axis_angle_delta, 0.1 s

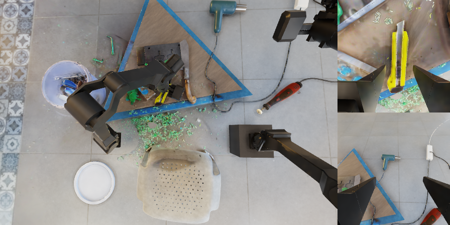R 346 -299 406, 75 3 -66, 3 -100 -1, 86. L 233 92 84, 0 0 -100, -38 -92 0, 50. Camera 56 31 797, 10 5 -99, 1 -100 -5

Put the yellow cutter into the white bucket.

right rotation: -0.57 -0.62 -0.53 0.1
left position: 0.0 0.0 -1.5; rotation: 0.08 0.06 -0.99 1.1; gripper: 5.1
